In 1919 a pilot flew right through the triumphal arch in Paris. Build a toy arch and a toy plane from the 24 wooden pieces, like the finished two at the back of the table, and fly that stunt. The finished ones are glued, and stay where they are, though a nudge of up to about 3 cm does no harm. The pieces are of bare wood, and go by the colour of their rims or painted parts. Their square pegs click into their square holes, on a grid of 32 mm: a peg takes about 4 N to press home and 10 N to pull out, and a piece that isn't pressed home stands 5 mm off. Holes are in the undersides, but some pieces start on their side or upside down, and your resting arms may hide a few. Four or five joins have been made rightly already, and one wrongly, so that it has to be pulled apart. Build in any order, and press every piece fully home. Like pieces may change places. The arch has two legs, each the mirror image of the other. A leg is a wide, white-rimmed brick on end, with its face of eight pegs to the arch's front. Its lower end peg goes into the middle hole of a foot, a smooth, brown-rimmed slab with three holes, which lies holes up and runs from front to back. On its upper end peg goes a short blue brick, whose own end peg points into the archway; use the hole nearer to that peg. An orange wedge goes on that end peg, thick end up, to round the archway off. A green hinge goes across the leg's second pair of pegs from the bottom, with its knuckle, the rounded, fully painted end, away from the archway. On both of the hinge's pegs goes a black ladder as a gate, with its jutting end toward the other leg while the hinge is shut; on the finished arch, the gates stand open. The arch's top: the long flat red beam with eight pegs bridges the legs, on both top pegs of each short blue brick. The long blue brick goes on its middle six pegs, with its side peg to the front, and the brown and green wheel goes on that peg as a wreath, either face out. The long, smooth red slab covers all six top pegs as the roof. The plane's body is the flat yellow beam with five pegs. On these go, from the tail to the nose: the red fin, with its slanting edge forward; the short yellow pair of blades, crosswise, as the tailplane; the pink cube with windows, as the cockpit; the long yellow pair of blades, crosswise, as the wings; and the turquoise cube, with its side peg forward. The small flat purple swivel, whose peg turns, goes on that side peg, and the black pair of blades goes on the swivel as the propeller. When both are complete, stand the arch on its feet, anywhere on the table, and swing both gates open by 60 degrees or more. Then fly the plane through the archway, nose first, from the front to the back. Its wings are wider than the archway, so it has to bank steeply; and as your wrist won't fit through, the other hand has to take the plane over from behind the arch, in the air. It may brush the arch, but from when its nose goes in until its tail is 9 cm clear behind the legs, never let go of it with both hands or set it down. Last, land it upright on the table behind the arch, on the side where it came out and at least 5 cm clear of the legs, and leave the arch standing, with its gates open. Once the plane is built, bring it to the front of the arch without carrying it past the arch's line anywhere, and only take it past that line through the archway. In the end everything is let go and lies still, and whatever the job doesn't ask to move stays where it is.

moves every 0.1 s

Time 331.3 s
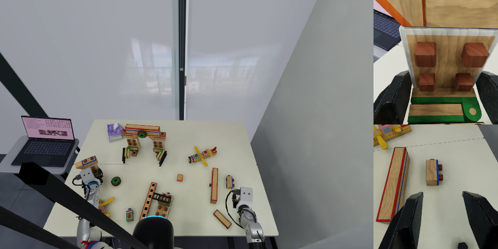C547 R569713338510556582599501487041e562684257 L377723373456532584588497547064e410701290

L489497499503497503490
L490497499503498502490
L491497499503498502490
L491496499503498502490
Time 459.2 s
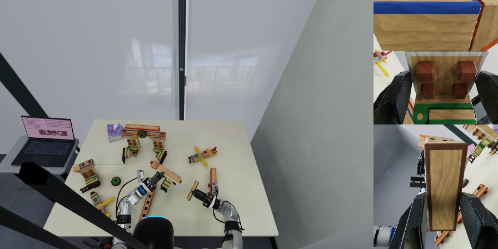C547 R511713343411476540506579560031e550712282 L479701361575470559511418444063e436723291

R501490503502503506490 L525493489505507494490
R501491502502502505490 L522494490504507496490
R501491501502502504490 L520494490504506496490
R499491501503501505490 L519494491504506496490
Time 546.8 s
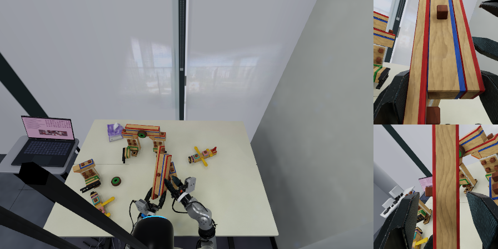C547 R485689347435491575556561556049e528724287 L474705342540467586581469450064e439731261

R506500493
R505500494
R503500496
R502500498
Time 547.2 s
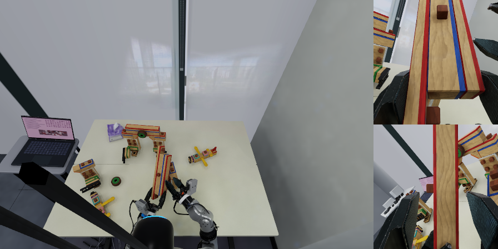C547 R486689346435491575556561556049e529724285 L474705342540467586581469450064e439731261

hold
hold
hold
hold
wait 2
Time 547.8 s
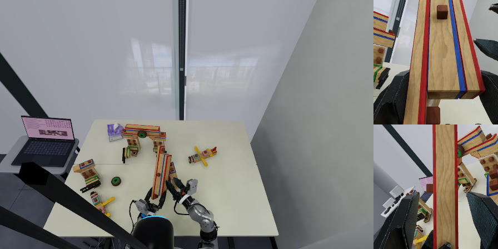C547 R486689346435491575556561556049e529724285 L474705342540467586581469450064e438731261

hold
R504500501500501495500 L492496508495497501490
R508501502501502489500 L484492516490493503490
R513504503501503483500 L478497520485490505490
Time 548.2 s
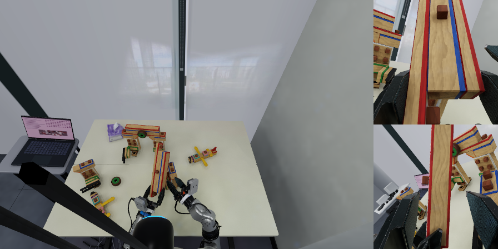C547 R488690346435496576562556555049e532723286 L471703346536473589584469456064e437731264

R516506503501503481500 L477504519483489507490
R519510504500504480500 L478515516482489510490
R520512504499505480500 L478520514482490511490
R522515505498506480500 L478525511482490511490
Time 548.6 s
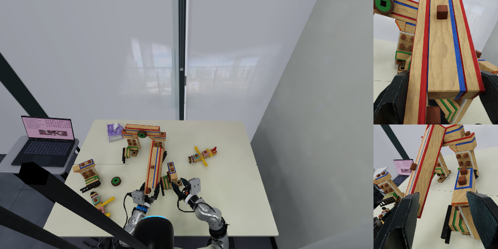C547 R494693346439510578574541553049e540718288 L465706351528492596592472471064e435730270

R524517506498506480500 L477527510483490511490
R526519507497506480500 L476530507483490511490
R529521507496507480500 L475531506483490512490
R531524506495508480500 L475535504482490512490
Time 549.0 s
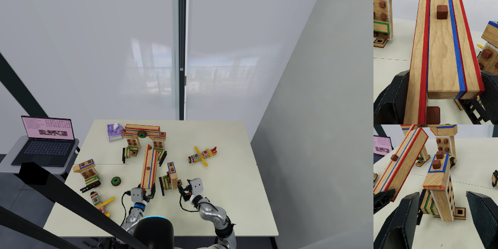C547 R502700347448529580585520548049e546713287 L456717353515517597598482489064e433729273

R533526506494509480500 L475537503481491512490
R534530506494509482500 L475537501482492510490
R531530505494509484500 L477535499484493509490
R526527504495507487500 L480529498487494507490
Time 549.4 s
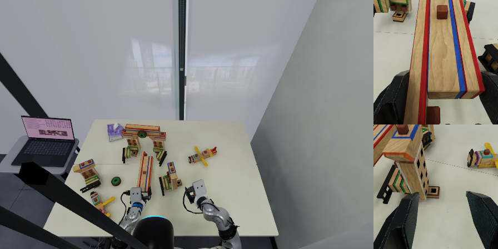C547 R511711348462545581591506540049e550711284 L449729353504537593600492499064e432729274

R518514504498505492500 L484524498490495506490
R511506504499504496500 L487521498492495504490
R507500503500503499500 L488518499494496504490
R506499503 L490516499495497503490
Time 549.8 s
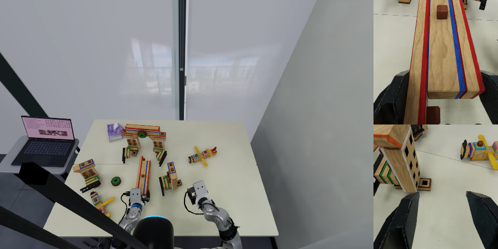C547 R513714348466548581592502538049e550711283 L446736352499545589600497503064e432729274

R505498503 L491512499496497503490
R505498503 L492509499497497502490
R504498503 L492509499497497502490
R503498502 L492509499497497502490
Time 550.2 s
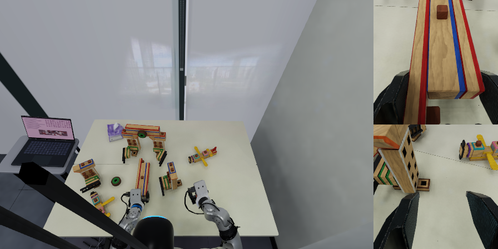C547 R514713348466548581593502537049e550711283 L445739352497549587600498504064e431729274

R502499502 L492509499497497502490
R501499501 L492507500498498502490
L493504500499498502490
L494501500
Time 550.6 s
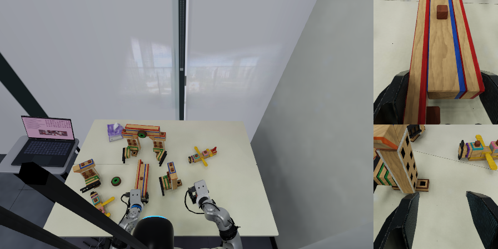C547 R515713348467548581593502537049e550711283 L444741352495550586600500505064e431729273

L496500500
L496500500
L496500500
L496500500
L497500500
L497500500
hold
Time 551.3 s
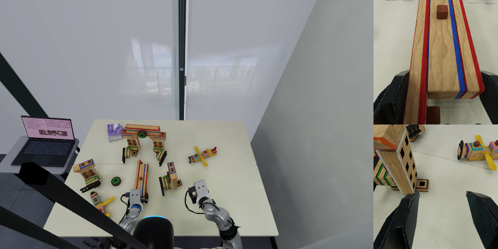C547 R515713348467548581593502537049e550711283 L443742352494550586600501506064e431729273

hold
hold
hold
L500505500
L500508500
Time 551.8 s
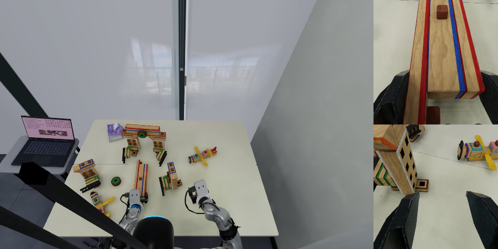C547 R515713348467548581593502537049e550711283 L442742352493550586600501507064e431729273

L501510500
L502509500
L502506500
L502506500
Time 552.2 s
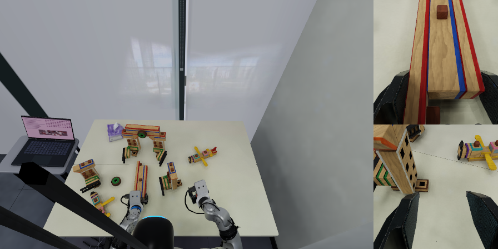C547 R515713348467548581593502537049e550711283 L442745352493550586600501507064e431729272

L502506500
L502508500
L502505500500501500514
L502504500499501500511
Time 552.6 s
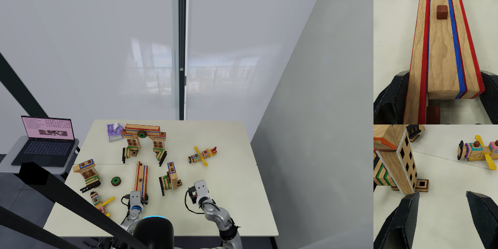C547 R515713348467548581593502537049e550711283 L442746352493549587600501508068e431729271

L502503499499501500509
L502504498
L502504498
L502505498
L501505498
L501503498
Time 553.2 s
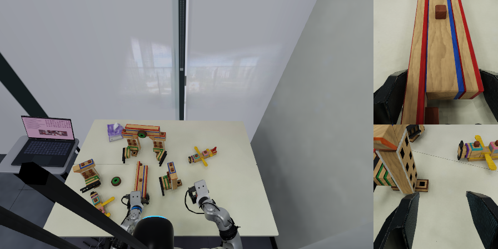C547 R515713348467548581593502537049e550711283 L442747352494549587600500507073e431729271

L500502499
hold
hold
hold
L500495497
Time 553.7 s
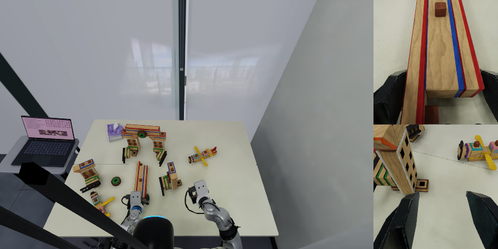C547 R515713348467548581593502537049e550711283 L443747352494550586600501506073e431729271

L500489494
L501481489
L502475487
L492475495497496500488
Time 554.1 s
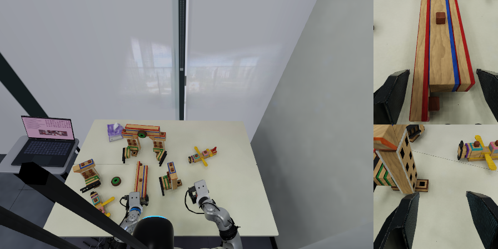C547 R515713348467548581593502537049e550711283 L442741349493550586600502507071e431729272

L483476504494493500488
L474486515491489499492
L469498519489486499500
L472507517490487498500
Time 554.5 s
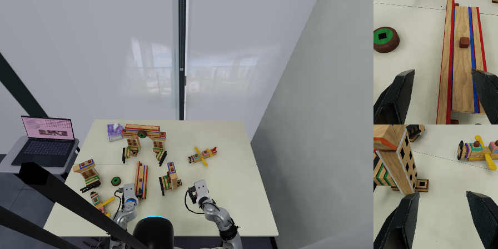C547 R515713348467548581593502537049e550711283 L435735354483555582598503519062e433727282

L470508515490486497500
L468506516491485496500
L476503512493488497500
L476505509493488497500
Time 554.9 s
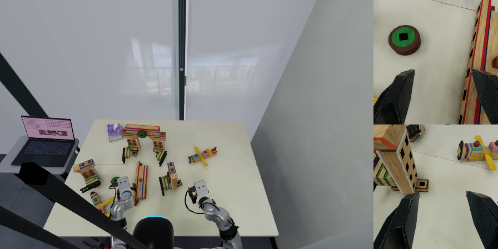C547 R515713348467548581593502537049e550711283 L424737359471564571593502536062e434723291

L475503508494487497500e493488514
L475502509495487497500e491486514
L480503508497489496500
L488504507498493496500
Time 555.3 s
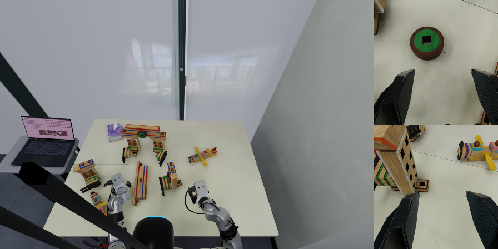C547 R515713348467548581593502537049e550711283 L415739361463569562587503549062e432719294

L489502507499494497500
L489501506499495498500
L491500506500496499500
L492499505500496499500
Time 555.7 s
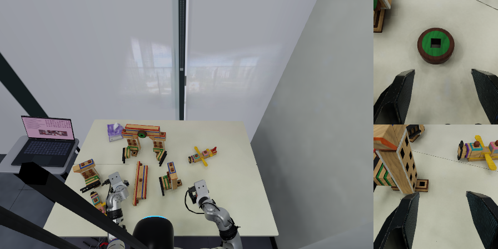C547 R515713348467548581593502537049e550711283 L411741362461571558584502554062e431718296

L493498505500496499500
L493498506500496499500
L493497505500497499500
L496497504
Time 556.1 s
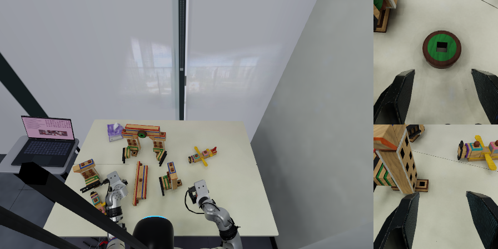C547 R515713348467548581593502537049e550711283 L409741363459573555582502557062e431716297

L499496503
L500495503
L500495503
L500495503
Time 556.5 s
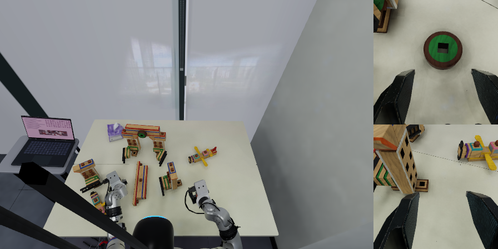C547 R515713348467548581593502537049e550711283 L409741363459573555582502558062e430716298

L500496503
L501497502
L501498501
hold
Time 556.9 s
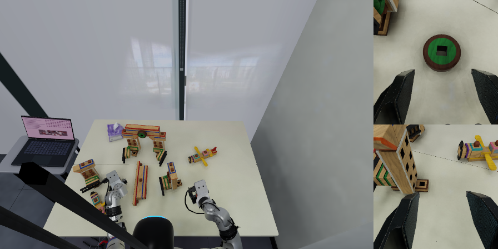C547 R515713348467548581593502537049e550711283 L409740363459572556582501558062e430716298

hold
L496506507501505500500
L492511511501509501500
L490513511501509501500
L494514509500505500500
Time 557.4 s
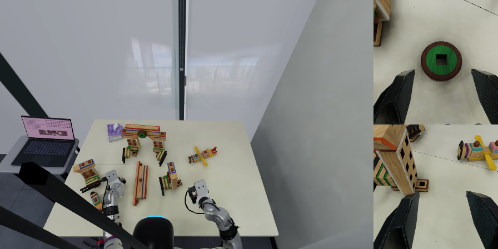C547 R515713348467548581593502537049e550711283 L407743367464571560586500551062e427714298

L495512508
L494511507
L493508506
L495506504
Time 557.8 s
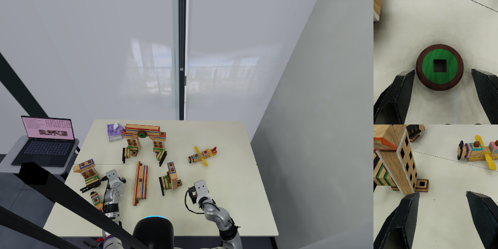C547 R515713348467548581593502537049e550711283 L406746369466572560587500550062e426712299

L495505503
L495505504
L494506505
L494505503
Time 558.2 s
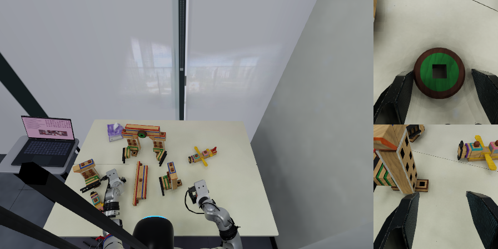C547 R515713348467548581593502537049e550711283 L405748371466572561587500550062e427711300

L495503501500499501460
L497501500500500501460
L498499500500500501460
L498499500500500501460
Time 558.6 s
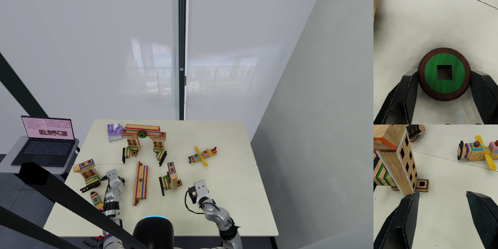C547 R515713348467548581593502537049e550711283 L404749371465572560587500550051e427710301

L498499500500499501460
hold
hold
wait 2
L500495500
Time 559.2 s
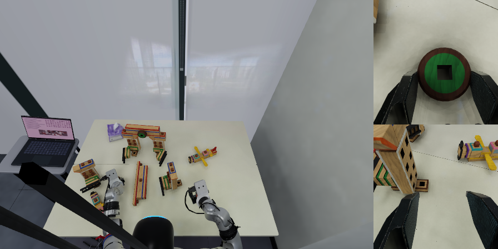C547 R515713348467548581593502537049e550711283 L404748371464571560587501550051e427710301

L500489500
L502481500
L503475501
L517476502500506498490
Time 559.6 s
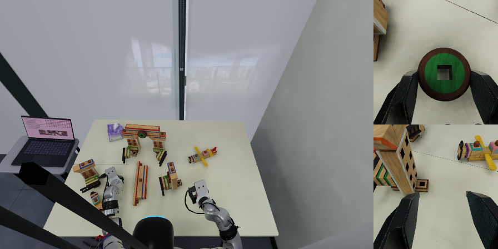C547 R515713348467548581593502537049e550711283 L404742371464571560587502550051e426709301

L529478502499510498490
L528484502499509498490
L534488501500511498490
L538490500500513498490
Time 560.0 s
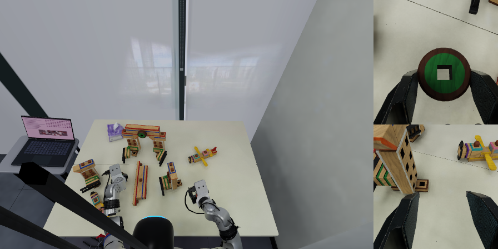C547 R515713348467548581593502537049e550711283 L413736372471572563591501540051e428709302

L543491501500515498490
L543494498500515499490
L542495497500515500490
L540495497501515500490
